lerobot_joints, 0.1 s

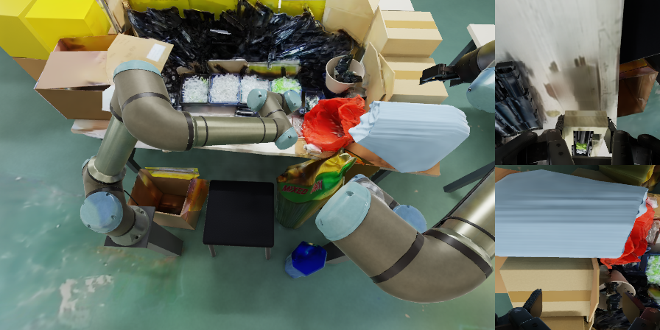R joints 45 -126 110 -94 -70 -40, 378 -529 424, 48 3 -88, -1 100 3, 88. L joints 25 -51 78 -83 -73 218, 423 65 50, 4 63 -78, -96 25 16, 45. Camera -189 0 972, 44 3 -90, 5 -100 -1
{"right_j1.pos": 45.3, "right_j2.pos": -126.1, "right_j3.pos": 109.8, "right_j4.pos": -94.4, "right_j5.pos": -69.5, "right_j6.pos": -40.3, "right_grip.pos": 100, "left_j1.pos": 24.5, "left_j2.pos": -50.7, "left_j3.pos": 78.3, "left_j4.pos": -82.9, "left_j5.pos": -72.9, "left_j6.pos": 217.9, "left_grip.pos": 52}

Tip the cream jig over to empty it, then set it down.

{"right_j1.pos": 45.3, "right_j2.pos": -126.1, "right_j3.pos": 109.8, "right_j4.pos": -94.4, "right_j5.pos": -69.5, "right_j6.pos": -40.3, "right_grip.pos": 100, "left_j1.pos": 24.7, "left_j2.pos": -52.9, "left_j3.pos": 81.9, "left_j4.pos": -84.8, "left_j5.pos": -71.9, "left_j6.pos": 225.8, "left_grip.pos": 6}
